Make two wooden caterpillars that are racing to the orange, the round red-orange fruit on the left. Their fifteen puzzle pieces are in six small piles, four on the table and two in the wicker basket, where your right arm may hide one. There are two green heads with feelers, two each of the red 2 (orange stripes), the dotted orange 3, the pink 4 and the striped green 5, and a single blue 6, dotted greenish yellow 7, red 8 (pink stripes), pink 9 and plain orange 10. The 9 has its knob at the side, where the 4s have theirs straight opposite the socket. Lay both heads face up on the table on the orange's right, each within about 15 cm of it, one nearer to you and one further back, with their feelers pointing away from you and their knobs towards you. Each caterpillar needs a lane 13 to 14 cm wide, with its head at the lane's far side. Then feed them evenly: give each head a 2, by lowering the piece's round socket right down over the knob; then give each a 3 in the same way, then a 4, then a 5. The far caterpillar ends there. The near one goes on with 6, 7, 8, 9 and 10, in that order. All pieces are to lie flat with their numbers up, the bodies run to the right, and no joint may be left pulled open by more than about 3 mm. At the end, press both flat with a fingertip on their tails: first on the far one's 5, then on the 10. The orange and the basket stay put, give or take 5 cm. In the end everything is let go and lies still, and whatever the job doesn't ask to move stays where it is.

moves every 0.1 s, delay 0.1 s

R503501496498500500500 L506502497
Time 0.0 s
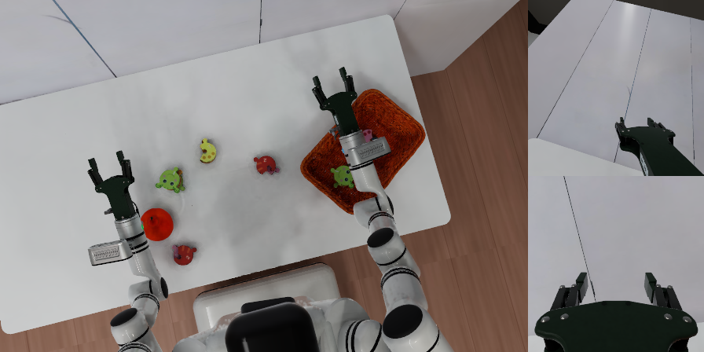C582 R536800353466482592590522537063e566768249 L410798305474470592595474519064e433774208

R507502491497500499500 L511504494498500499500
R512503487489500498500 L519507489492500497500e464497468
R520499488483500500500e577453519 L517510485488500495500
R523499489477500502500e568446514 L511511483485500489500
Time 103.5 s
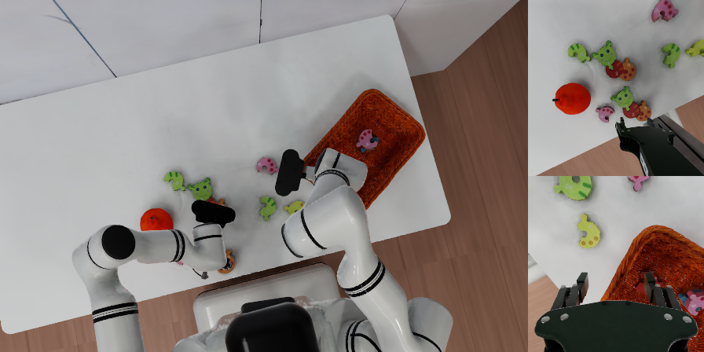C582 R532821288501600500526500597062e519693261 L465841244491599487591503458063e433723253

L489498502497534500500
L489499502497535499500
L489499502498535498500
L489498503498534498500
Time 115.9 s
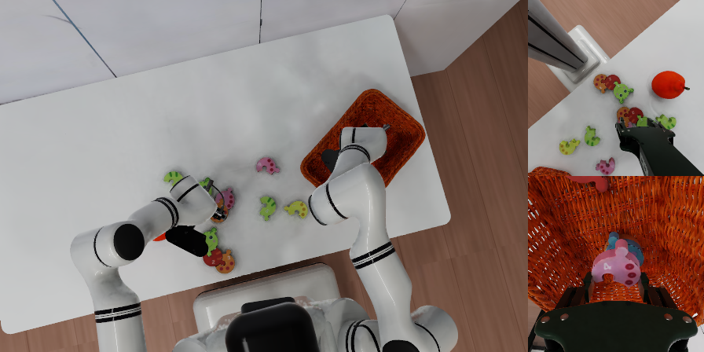C582 R568832319529594519446500584049e529714272 L465837277500600500412500548063e437714254

R466472476502519507490
R465482474501522508490
R468487476500524508490
R470491475500525507490
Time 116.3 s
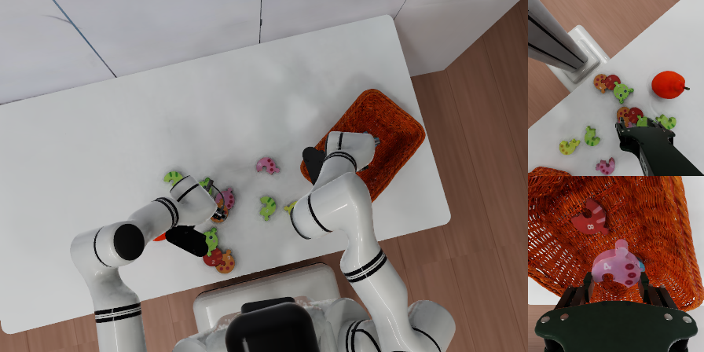C582 R554824307523597511478495597049e521704266 L465837277500600500412500548063e437714254

R471493475499526506490
R471494475499526505490
R471495475499526504490
R471497474498527504490
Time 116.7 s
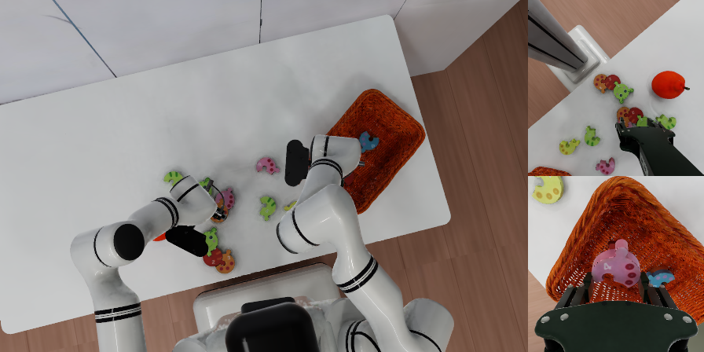C582 R542822296518598501520496598049e516702261 L465837277500600500412500548063e437714254

R471498475498526503490
R471498475497526502490
R471499475497526502490
R471500475497526502490
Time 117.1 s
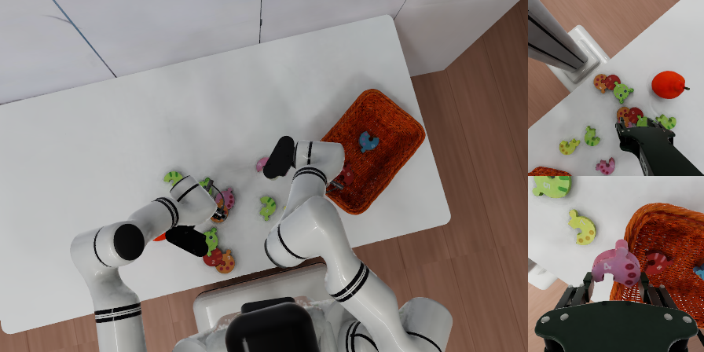C582 R530822285512599490559501581049e511703256 L465837277500600500412500548063e437714254

R470501473496526501490
R471503473495526500490e490508490
R471505474495526500490
R472507475495526498490
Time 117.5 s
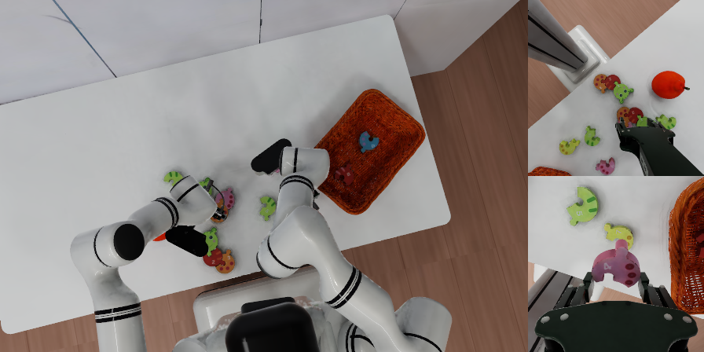C582 R518824273505598480587506549049e507705253 L465837277500600500412500548063e437714254

R472508475494526498490
R472513474494525497490
R473516474493525496490
R474526473493521497490e503519505
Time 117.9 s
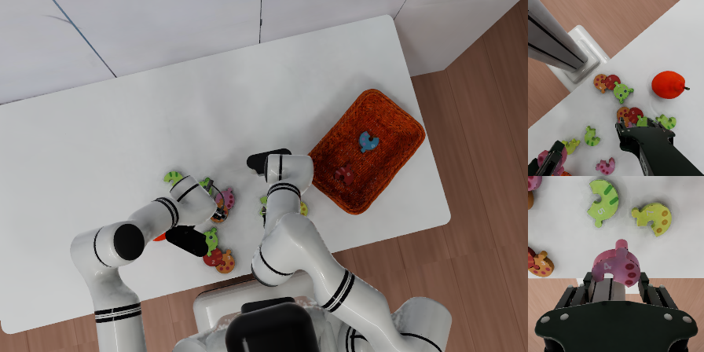C582 R506828263500595470599503510049e506712251 L465837277500600500412500548063e437714254

R476535474494519497490e505525508
R485538484497512498490
R493539490498505499490
R498531495
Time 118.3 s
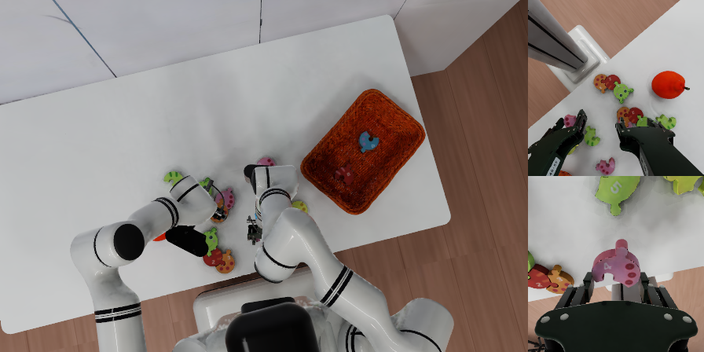C582 R498843256496594465599501490049e507722253 L465837277500600500412500548063e437714254

R501523498e511518510
R501514500e510508510
R500507503
R500503504501500500514
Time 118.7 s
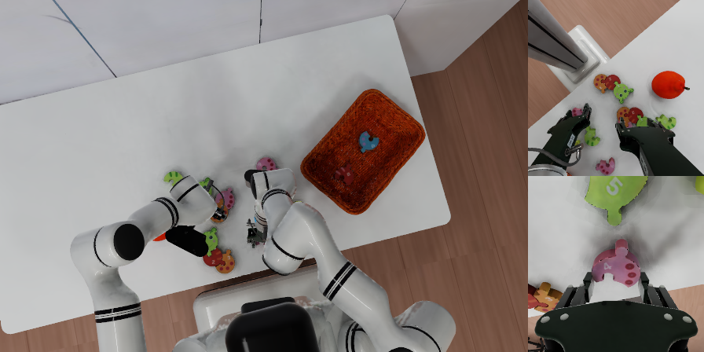C582 R499850254496593464599500490049e510728255 L465837277500600500412500548063e437714254

R500501502500500500514
R500500502500500500510
Re503497505
Re503497504
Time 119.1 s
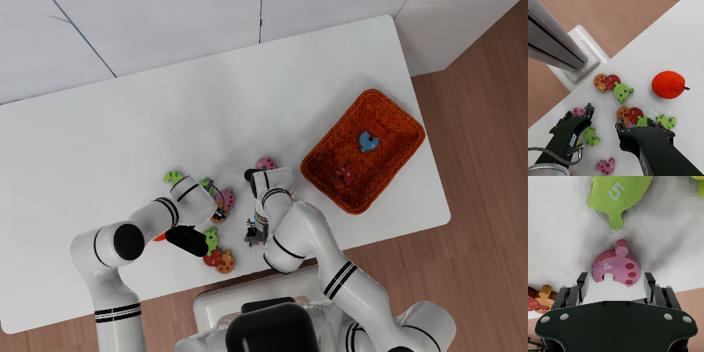C582 R499850254497593463600500490061e511729256 L465837277500600500412500548063e437714254

R500500504
hold
hold
hold
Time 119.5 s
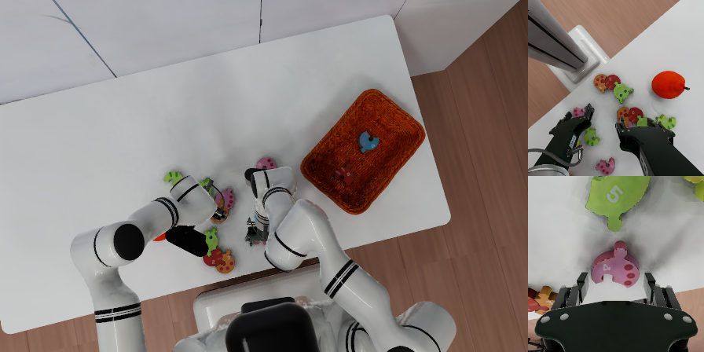C582 R499850255496593464600500490061e511728257 L465837277500600500412500548063e437714254

hold
hold
hold
R500499501
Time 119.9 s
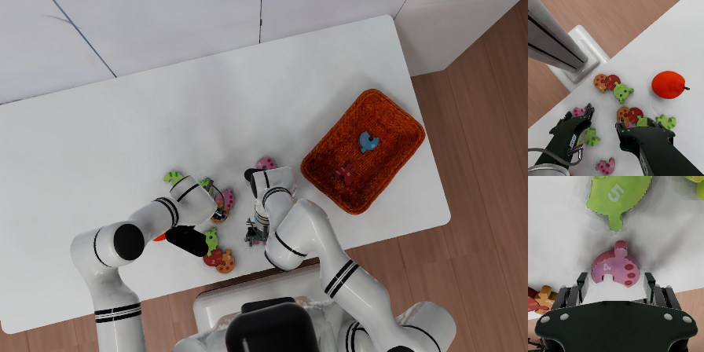C582 R499850255496593464599500490061e511728257 L465837277500600500412500548063e437714254

R499498501
R499494501
R499491501
R499481503
R500473504e500470506
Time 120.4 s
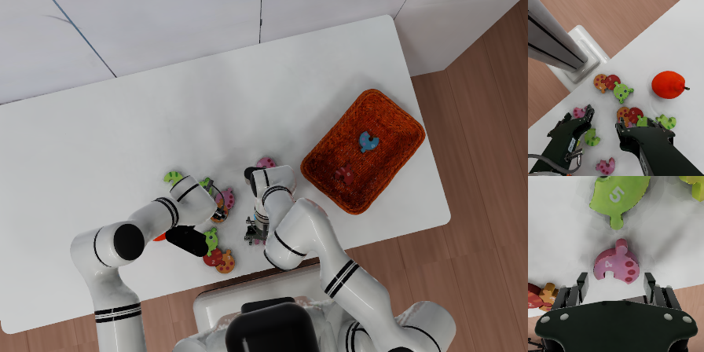C582 R499846255496593464599500490061e512724258 L465837277500600500412500548063e438714254

R512471516504500500500e505463510 L507501496
R526473529507500499500 L514501492500499500500
R535473532510500499500 L528502484500494501500
R539475531512500499500 L538503478500488501500
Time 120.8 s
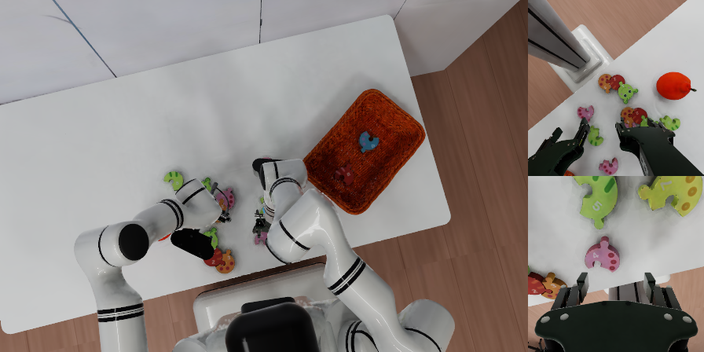C582 R508836263498596471600500491061e514710260 L470838274500600500409500541063e443714254

R537475533513502499500 L549504472500486500500
R535476535513501500500 L550505470500483500500
R536477536513501500500 L548507470500486500500
R536478536513502499500 L543509472500488501500e539510492
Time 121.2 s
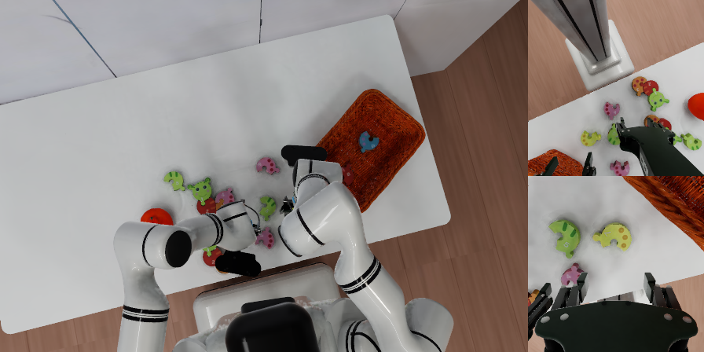C582 R525827276499599489600500491061e520696263 L490840262501600500401500516063e459713254

R534481533510501499500 L529511481500494501500e525513494
R532484530507501500500 L515513488
R524493520504501500500 L504508495
R516500512 L500502497
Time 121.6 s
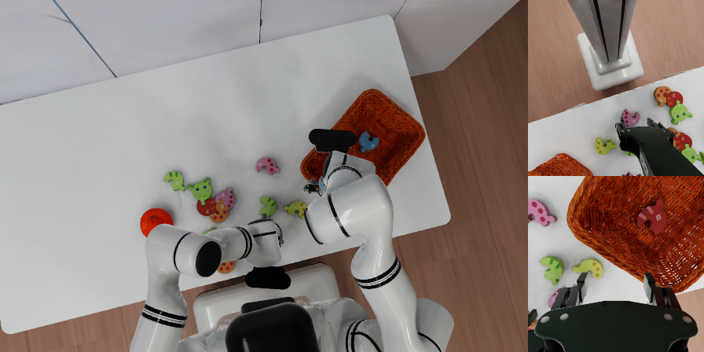C582 R537821288500600500600500490061e528690266 L499843256500600500401500511063e467717251

R507502504 L499500501
R503501501
hold
hold
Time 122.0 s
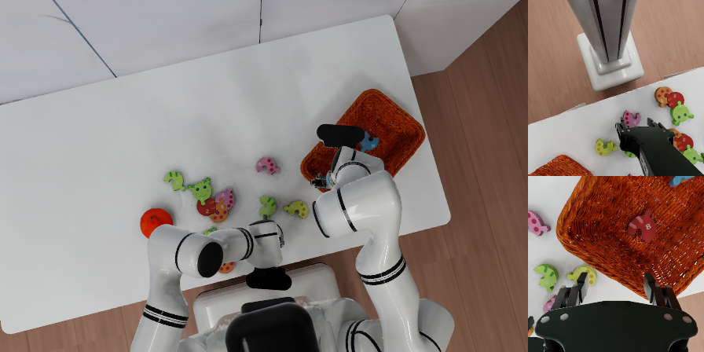C582 R539821289500600500599500490061e530690267 L499843257500600500401500510063e468718251

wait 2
L500506500
L501512499500501500500
L501517498
L502518498500501499500
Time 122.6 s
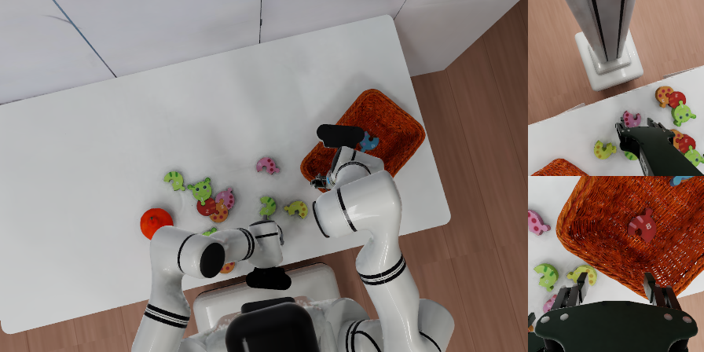C582 R539821289500600500600500490061e530690267 L499847257499600500401499512063e469720251

L502514499
L502511500
L501506501499500500494
L500502498499500500494
